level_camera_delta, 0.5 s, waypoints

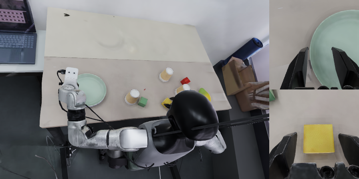R 437 768 368, -56 68 48, 67 2 74, 57. L -92 716 377, -6 75 66, 100 4 4, 33. Camera 806, 26 85 46, 96 -29 0

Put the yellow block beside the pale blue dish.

R498509501501499499463 L500499500500500500499
